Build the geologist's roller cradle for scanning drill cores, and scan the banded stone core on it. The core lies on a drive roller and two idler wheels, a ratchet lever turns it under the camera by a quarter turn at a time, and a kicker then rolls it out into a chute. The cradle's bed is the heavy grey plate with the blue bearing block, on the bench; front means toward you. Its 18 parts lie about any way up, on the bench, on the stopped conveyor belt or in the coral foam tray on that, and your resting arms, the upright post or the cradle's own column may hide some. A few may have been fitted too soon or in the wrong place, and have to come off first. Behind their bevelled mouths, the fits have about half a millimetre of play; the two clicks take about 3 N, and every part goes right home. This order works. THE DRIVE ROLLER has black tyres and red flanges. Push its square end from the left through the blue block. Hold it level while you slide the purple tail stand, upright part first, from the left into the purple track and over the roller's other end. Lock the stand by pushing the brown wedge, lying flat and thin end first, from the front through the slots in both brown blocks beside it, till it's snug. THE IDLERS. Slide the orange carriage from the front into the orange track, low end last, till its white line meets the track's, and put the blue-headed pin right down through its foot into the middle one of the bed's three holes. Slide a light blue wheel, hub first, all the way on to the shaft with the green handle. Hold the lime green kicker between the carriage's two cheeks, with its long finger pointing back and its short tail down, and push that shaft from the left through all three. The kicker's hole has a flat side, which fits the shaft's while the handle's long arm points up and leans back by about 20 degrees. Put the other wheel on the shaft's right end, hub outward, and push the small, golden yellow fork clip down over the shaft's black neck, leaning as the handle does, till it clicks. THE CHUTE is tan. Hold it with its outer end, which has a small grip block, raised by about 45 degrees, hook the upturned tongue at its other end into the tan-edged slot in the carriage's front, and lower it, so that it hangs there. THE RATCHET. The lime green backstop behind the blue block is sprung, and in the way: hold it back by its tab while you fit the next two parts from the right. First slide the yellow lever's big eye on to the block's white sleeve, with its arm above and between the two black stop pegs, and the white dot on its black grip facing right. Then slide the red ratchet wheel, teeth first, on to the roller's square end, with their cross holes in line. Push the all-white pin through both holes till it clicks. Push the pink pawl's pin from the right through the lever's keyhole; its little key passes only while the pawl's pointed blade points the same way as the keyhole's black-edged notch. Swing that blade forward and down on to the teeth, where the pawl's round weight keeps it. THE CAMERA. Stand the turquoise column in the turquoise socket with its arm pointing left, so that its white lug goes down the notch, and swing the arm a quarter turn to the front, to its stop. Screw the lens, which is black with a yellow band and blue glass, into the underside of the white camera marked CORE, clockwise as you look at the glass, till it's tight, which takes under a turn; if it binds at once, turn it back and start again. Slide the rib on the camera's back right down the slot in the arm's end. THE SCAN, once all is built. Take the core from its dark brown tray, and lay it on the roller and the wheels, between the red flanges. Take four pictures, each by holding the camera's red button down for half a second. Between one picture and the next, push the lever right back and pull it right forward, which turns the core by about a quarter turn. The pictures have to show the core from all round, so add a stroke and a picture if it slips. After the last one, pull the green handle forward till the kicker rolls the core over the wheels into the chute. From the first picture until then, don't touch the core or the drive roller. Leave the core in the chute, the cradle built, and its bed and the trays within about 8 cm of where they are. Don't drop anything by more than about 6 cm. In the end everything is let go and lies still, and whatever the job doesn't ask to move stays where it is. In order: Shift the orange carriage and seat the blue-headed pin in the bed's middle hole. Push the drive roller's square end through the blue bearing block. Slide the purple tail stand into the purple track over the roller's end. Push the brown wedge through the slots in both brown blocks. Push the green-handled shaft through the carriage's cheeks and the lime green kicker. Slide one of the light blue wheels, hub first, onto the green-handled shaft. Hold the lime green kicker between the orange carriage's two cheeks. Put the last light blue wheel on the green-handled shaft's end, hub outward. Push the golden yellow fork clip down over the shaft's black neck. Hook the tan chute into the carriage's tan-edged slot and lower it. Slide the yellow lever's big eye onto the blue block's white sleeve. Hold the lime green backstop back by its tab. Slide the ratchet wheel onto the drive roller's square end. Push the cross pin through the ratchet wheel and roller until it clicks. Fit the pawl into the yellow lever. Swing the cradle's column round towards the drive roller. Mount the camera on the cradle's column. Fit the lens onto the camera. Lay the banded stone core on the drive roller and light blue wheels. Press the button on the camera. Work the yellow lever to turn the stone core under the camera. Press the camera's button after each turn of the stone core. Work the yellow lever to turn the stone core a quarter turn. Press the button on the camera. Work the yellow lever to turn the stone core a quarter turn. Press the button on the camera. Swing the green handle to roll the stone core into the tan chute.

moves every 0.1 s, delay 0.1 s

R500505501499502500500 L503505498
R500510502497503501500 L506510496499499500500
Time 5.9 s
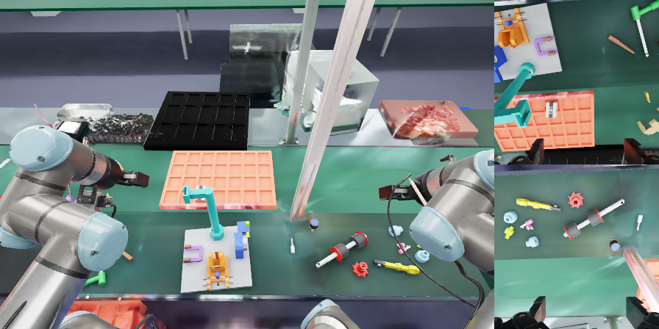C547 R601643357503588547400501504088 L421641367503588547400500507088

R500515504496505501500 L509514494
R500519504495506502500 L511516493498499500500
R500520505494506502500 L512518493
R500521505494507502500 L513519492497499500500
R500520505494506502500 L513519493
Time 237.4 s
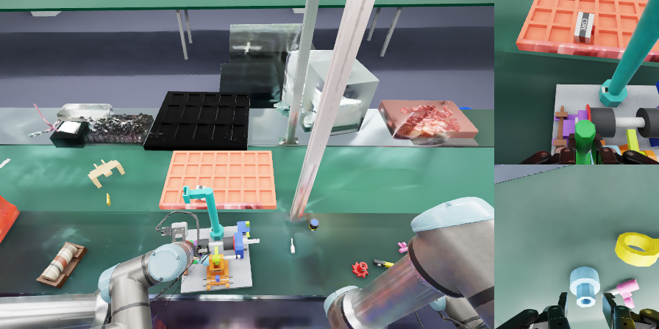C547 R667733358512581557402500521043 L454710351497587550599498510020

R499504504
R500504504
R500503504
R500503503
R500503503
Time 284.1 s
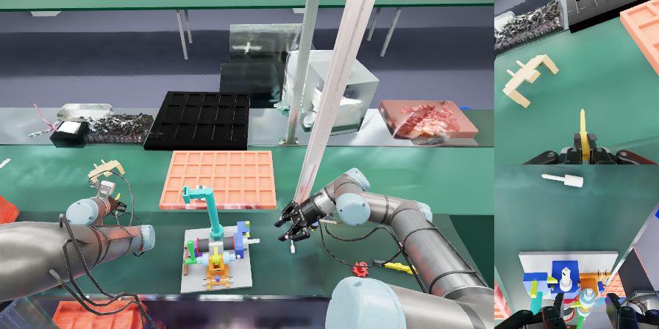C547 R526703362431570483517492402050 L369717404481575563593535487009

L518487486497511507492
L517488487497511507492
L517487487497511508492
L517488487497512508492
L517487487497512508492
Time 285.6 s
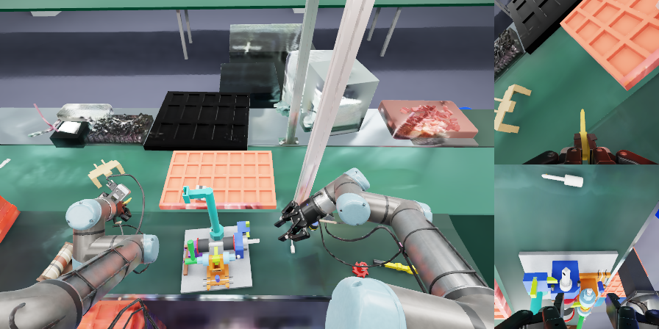C547 R526703362431570483517492402050 L384706393486578561573550453009

L518488486497512508492
L517489487497512507492
L517489487498512507492
L517489487498512507492
L518489487498512507492
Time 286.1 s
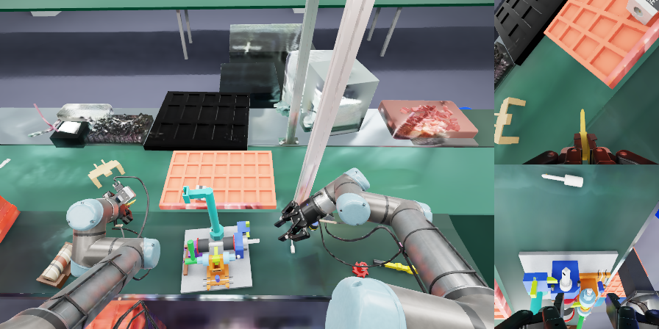C547 R526703362431570483517492402050 L389703389488579560562553443009

L518489487497512507492
L517490488497511507492
L518490488497511507492
L518490487498512507492
L518490487498512507492
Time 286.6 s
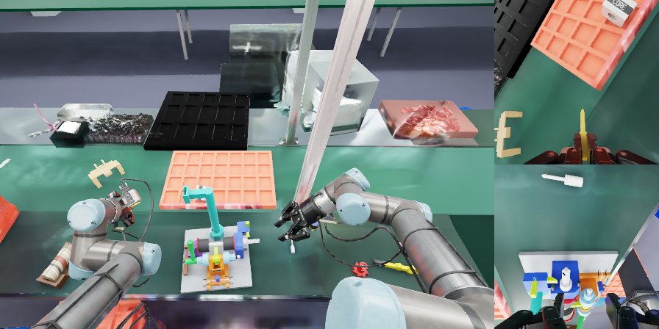C547 R526703362431570483517492402050 L395699385489580559550556433009

L519490487498512507492
L517491488498511507492
L518491488498512507492
L518492488498512507492
L519492488497512507492
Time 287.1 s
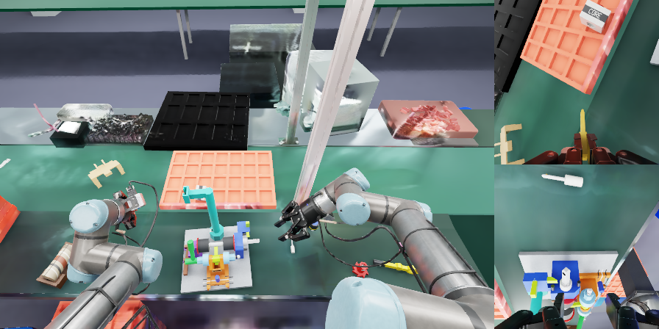C547 R526703362431570483517492402050 L400697382491581558538557427009

L520492488497513508492
L518492489498512507492
L518492489498512507492
L519492489498512507492
L519492488498512507492
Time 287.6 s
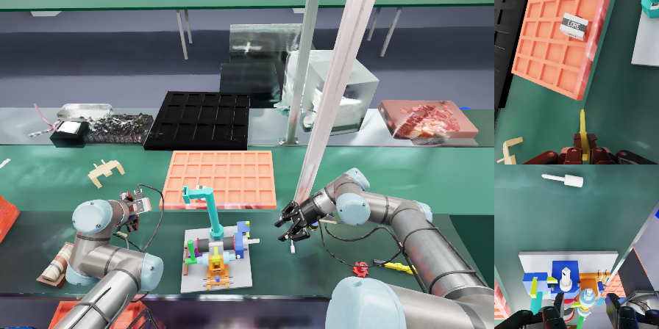C547 R526703362431570483517492402050 L407694379492582557523557421009

L520492488498512507492
L518493489498511507492
L519493489498512507492
L519493490498512507492
L520493490498513507492
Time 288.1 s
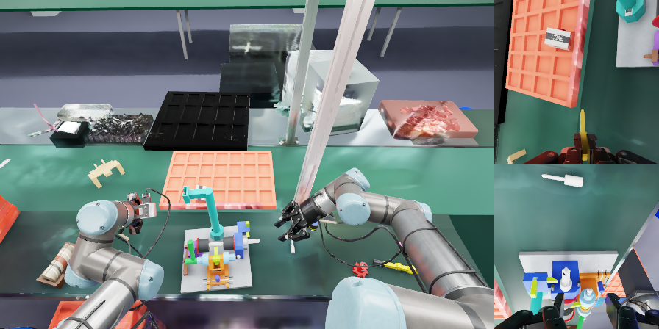C547 R526703362431570483517492402050 L412692376493583556510556418009

L521493490498513507492
L519494491499512506492
L520495491499512506492
L520495490499512507492
L521495490498512507492
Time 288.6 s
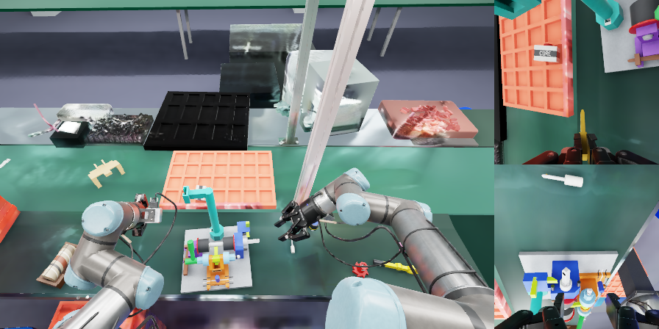C547 R526703362431570483517492402050 L418690373495584555494554416009

L522495490498512507492
L520495491498511506492
L520496491499511506492
L520496491499512507492
L521497491499513507492
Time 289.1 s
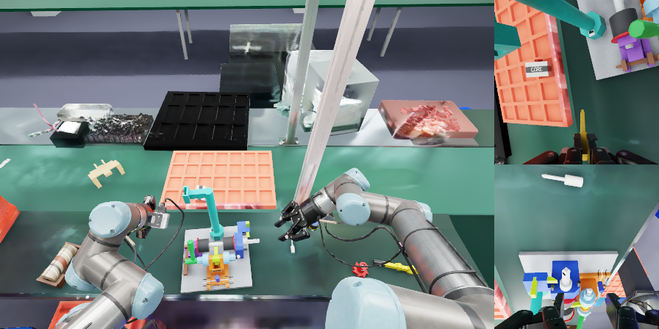C547 R526703362431570483517492402050 L425689370495584553481552417009

L522497491499513507492
L521497492499512506492
L521498492498512506492
L522498492498512507492
L522498492498512507492
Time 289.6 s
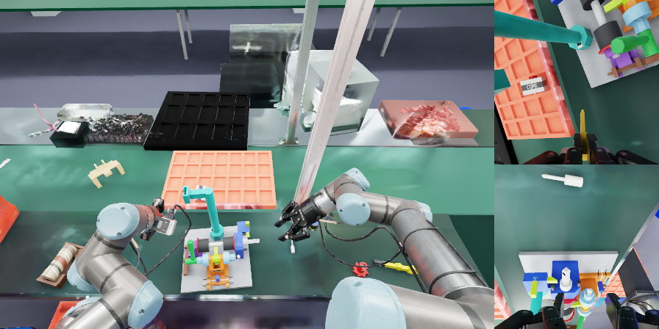C547 R526703362431570483517492402050 L430689368496585552468549419009

L523499492498512507492
L521499492499512506492
L522500493499512506492
L522500493499512506492
L523501493499512507492
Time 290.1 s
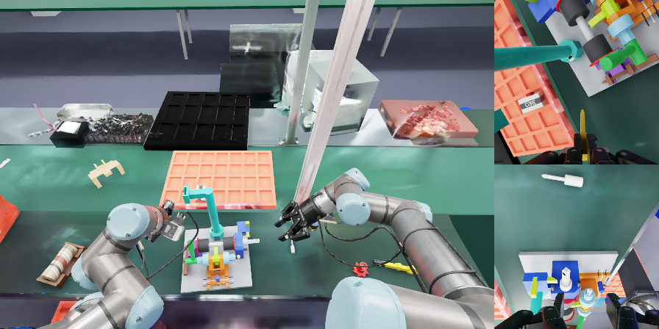C547 R526703362431570483517492402050 L438689366497586551453544423009

L524501493499512507492
L523502493499512507492
L523502494499512507492
L524503494498512506492
L524504495498512506492
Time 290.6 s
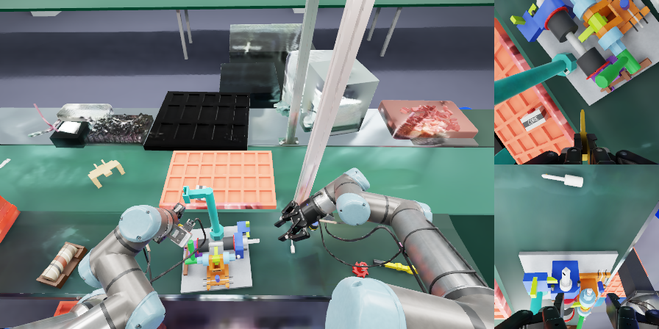C547 R526703362431570483517492402050 L444689364497587550442539428009

L524505495498511506492
L524505495498511507492
L519504496499509505492
L519504496499509505492
L520505496499509505492
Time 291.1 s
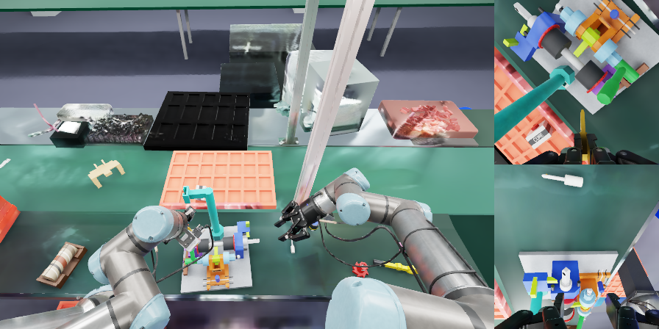C547 R526703362431570483517492402050 L450691363497588548433534434009

L521506496499510506492
L523506496499511506492
L524507496499511506492
L521506496499510505492
L521506496499509505492
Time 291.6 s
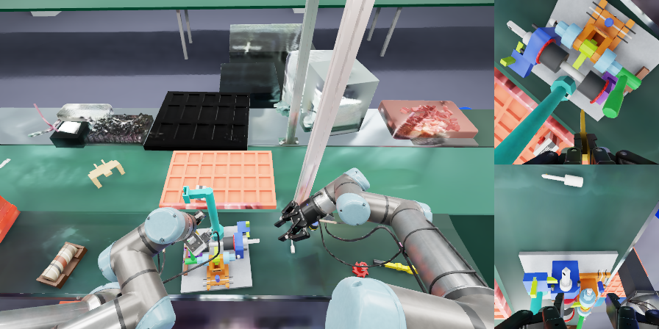C547 R526703362431570483517492402050 L457693362497588547424529442009

L521506497499510505492
L522506497499510506492
L523507497498510506492
L524507496498511506492
L521507497498510505492
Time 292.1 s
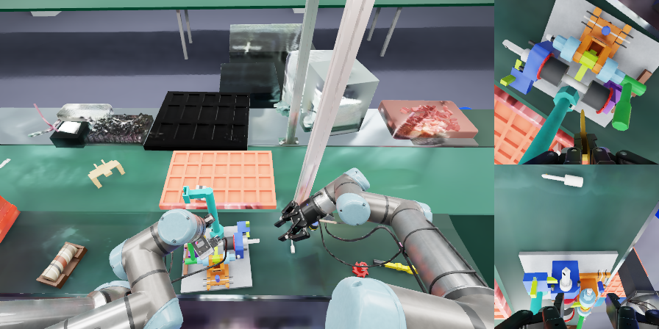C547 R526703362431570483517492402050 L463695361497589546417523449009

L522507496499510505492
L522507497499510505492
L523507496499510505492
L524507497499511505492
L524507496498511505492
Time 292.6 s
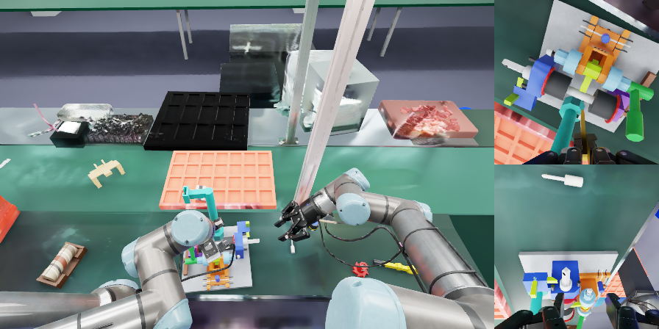C547 R526703362431570483517492402050 L470697360497590544410517459009

L522506497499510505492
L522507496498510505492
L522507497499510505492
L522507496498510505492
L522507497499510505492
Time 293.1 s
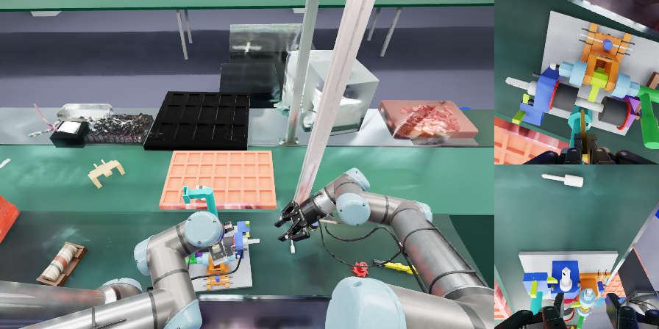C547 R526703362431570483517492402050 L476699359496590543406512467009

L521506497499509505492
L520506497499509504492
L517505497499508503492
L516505497499507503492
L514505497499506503492
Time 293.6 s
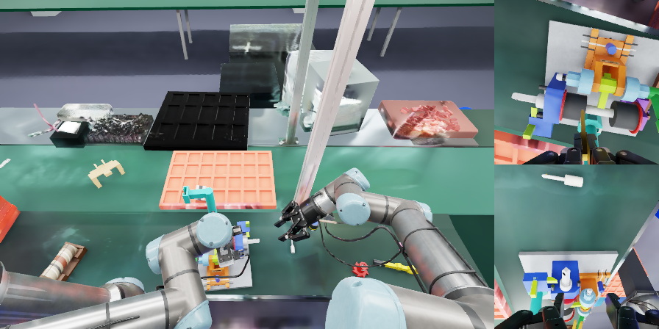C547 R526703362431570483517492402050 L482701359496591542403507477009

L513505497499505502492
L512505498499505502492
L511505498499505502492
L510504498499504502492
L509504498500504502492
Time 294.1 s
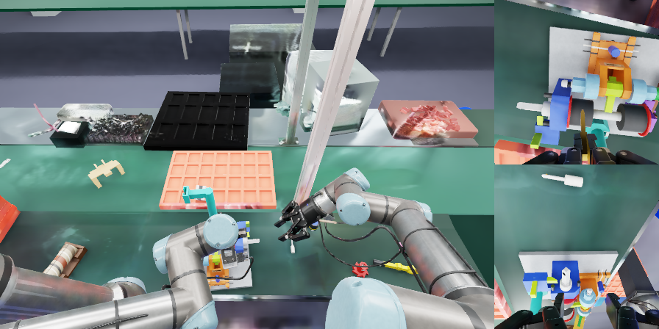C547 R526703362431570483517492402050 L485703358496591541402504481009

L509503498500504501492
L508503498500503501492
L507502499500503501492
L506502499
L506502499500502501492
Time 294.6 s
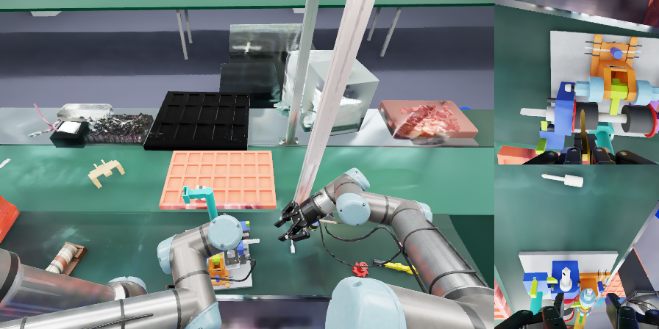C547 R526703362431570483517492402050 L487704358496591541401503484009

L506502499
L505502499500502501492
L505502499
L505502499500502501492
L505501499
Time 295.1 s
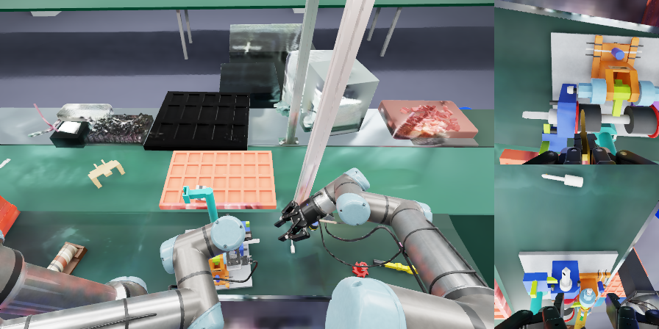C547 R526703362431570483517492402050 L488704357496591541401501486009

L505501499500502501492
L505501499
L505501500500502500492
L505502500500502500492
L504501500
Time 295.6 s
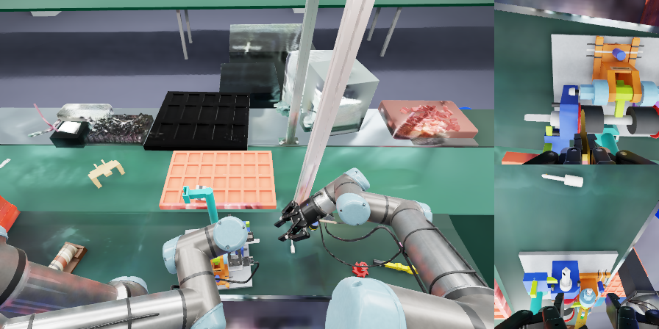C547 R526703362431570483517492402050 L489705357496591541401501488009

L503501499
L502501499
L502501499
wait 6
L500502500500501500492
L500504499
L500506498
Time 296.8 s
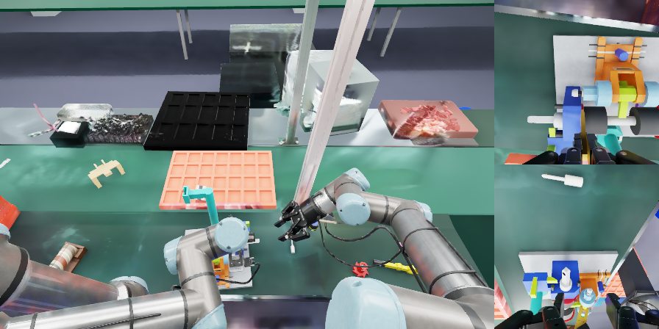C547 R526703362431570483517492402050 L490705357496591541401501489009

L500507497
L501507497
L501506497
L501506498
L500505498
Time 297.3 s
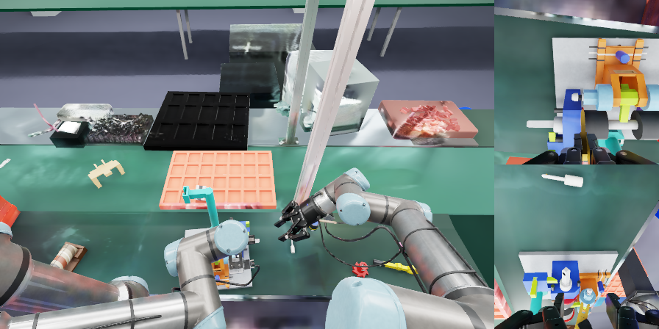C547 R526703362431570483517492402050 L490707356497591541401501490009

L500505498
L500504499
L500504499
L500504499499500501492
L500504499
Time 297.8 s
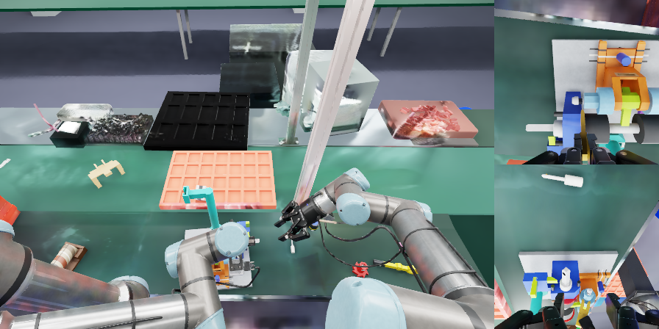C547 R526703362431570483517492402050 L490709356497591541401501490009

L501504498
L501504498
L501503499
L501503499
L500504499
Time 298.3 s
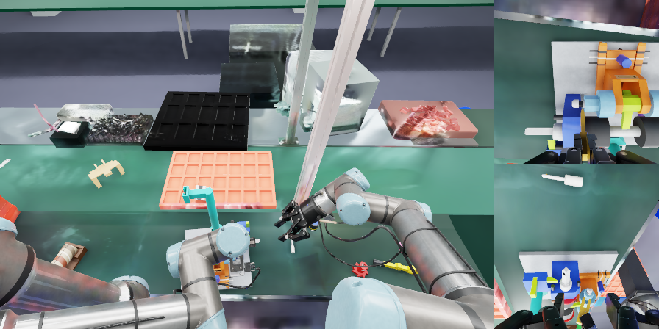C547 R526703362431570483517492402050 L491710355496592540401500490009

L500504499
L500503499
hold
hold
hold
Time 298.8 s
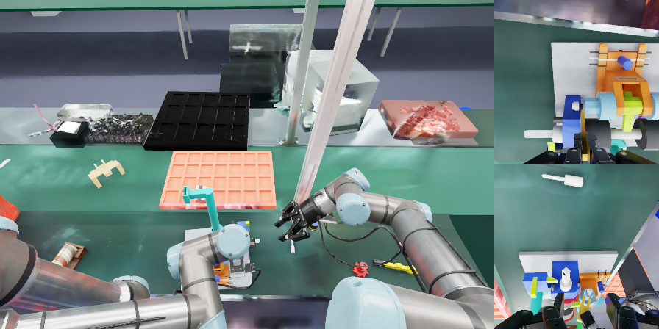C547 R526703362431570483517492402050 L491711355496592540401500490009

hold
L500501499
L500502498
L501504498
L501503498
L501504498
L500504499
L500504499
L500504499
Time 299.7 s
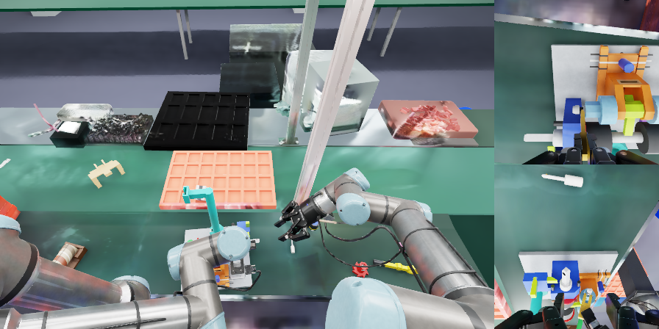C547 R526703362431570483517492402050 L491712354496592540401500490009

L500503499
L500503499
L500503499
L500503499
L500503499
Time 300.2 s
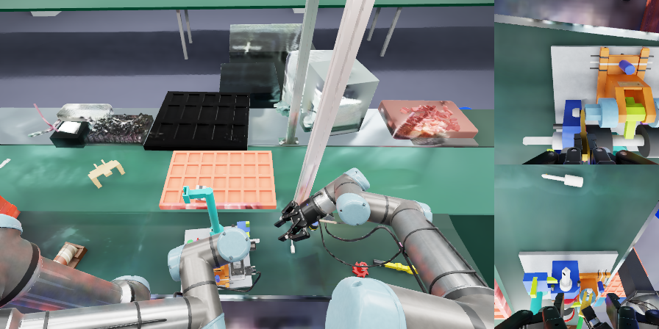C547 R526703362431570483517492402050 L491713354496592540401500490009

L500503499
L500503499
L500503499
L500504499
L499503499
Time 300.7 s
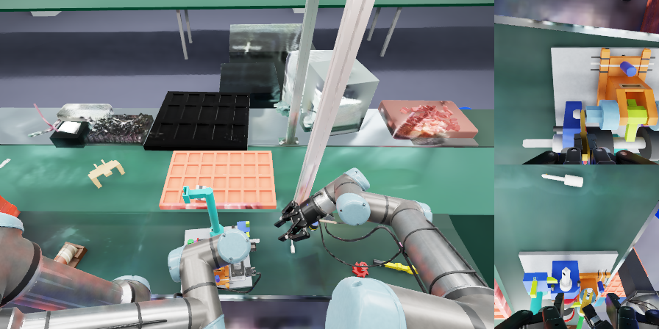C547 R526703362431570483517492402050 L491714353496592540401500490009

L499503499
hold
hold
hold
hold
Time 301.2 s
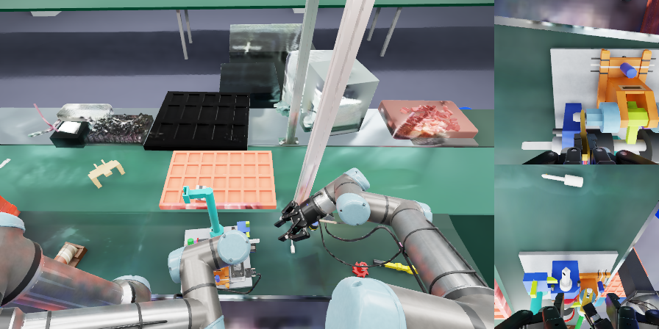C547 R526703362431570483517492402050 L491715353496592540401500490009

L500501500
L500503499
L500503499
L500504499
L500504499
L500505498
L500504498
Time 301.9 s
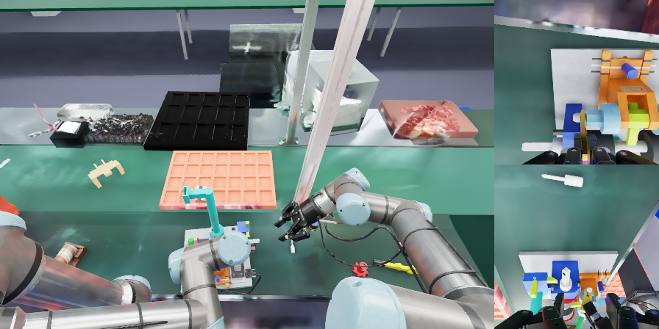C547 R526703362431570483517492402050 L491716353496591540401500490009

L499505498
L499505497
L499506497
L499506497
L499507496
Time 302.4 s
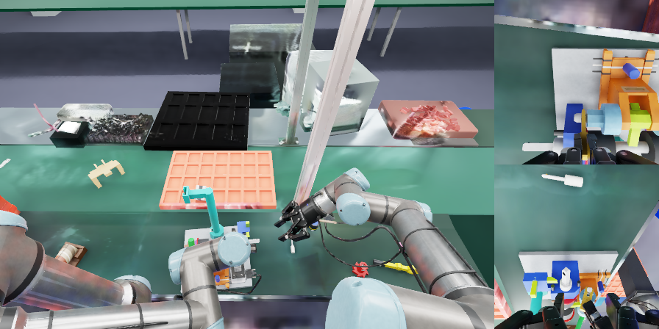C547 R526703362431570483517492402050 L492716353497591541401501490009

L499508496
L499508496
L499509496
L499509495
L499510495
L499510496
L499509496
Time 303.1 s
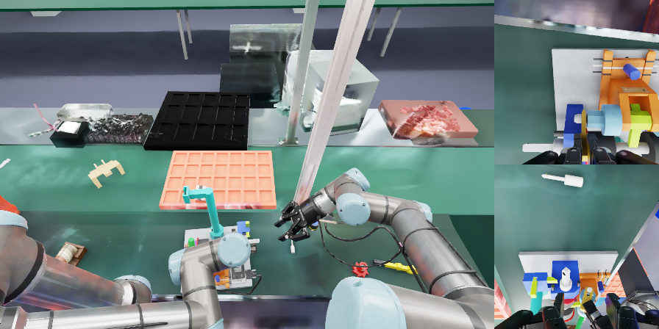C547 R526703362431570483517492402050 L492716353497591541401501490009

L499508496
L499509497
L499508497
L499508496
L499508496
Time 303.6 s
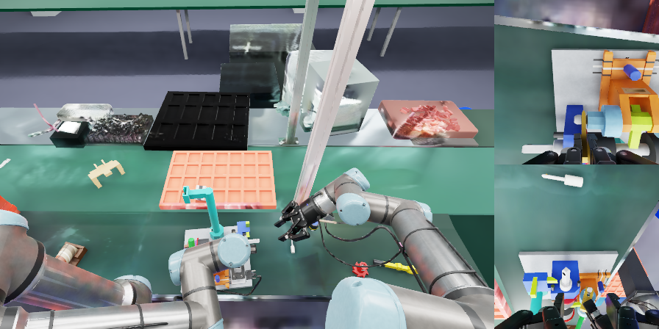C547 R526703362431570483517492402050 L491716353496591541401501490009

L499508497
L499507497
L499507497
L499507497
L499507498
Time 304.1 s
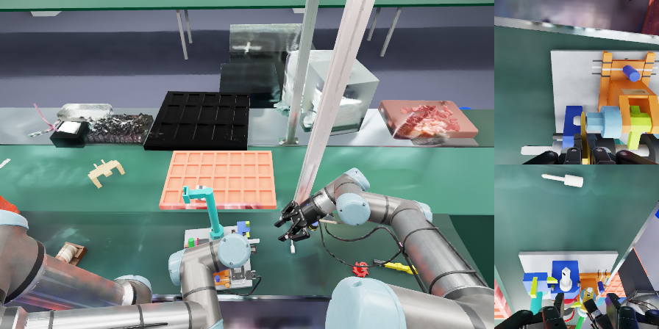C547 R526703362431570483517492402050 L492717353496591541401501490009

L499506497
L498506497
L499506497
L499506498
L499506498
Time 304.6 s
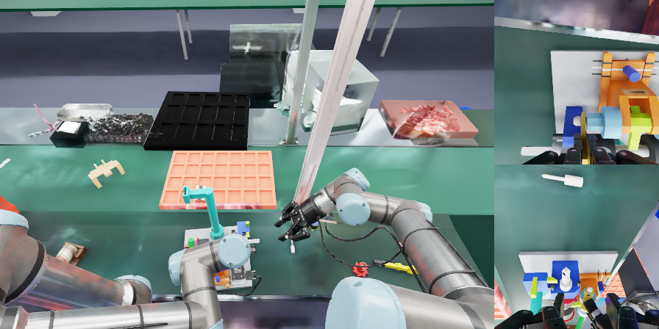C547 R526703362431570483517492402050 L492717353497591541401501490009

L499505497
L499505497
L499505497
L499505497
L499505497
L499505497
L499503498
L499502499
L499500500
L498498500
L498497501
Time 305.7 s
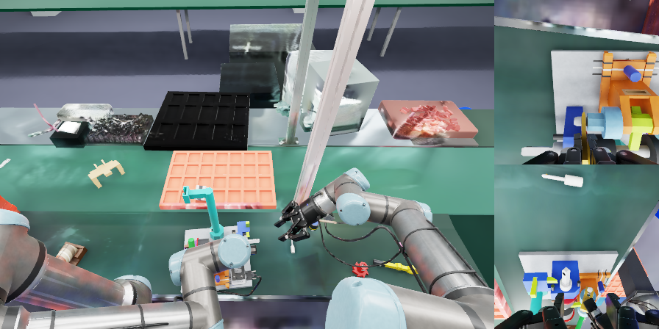C547 R526703362431570483517492402050 L492717353496591540401500490009

L499495502
L499496502
L499496502
L500497501
L500498501
